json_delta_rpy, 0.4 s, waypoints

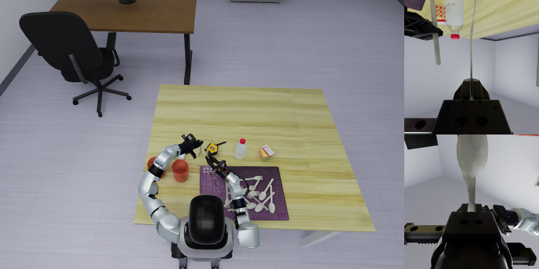R 369 27 197, 61 76 24, -78 63 0, 9. L 406 63 267, 60 -74 -31, 78 63 0, 2. Camera -184 20 1184, 57 4 -82, 9 -100 1

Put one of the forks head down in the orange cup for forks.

{"right": {"position": {"x": 0.1, "y": -0.5, "z": 0.2}, "grip": 0.00}, "left": {"position": {"x": -12.9, "y": 141.0, "z": -11.8}, "rotation": {"roll": -5.5, "pitch": 2.8, "yaw": 17.2}, "grip": 0.00}}
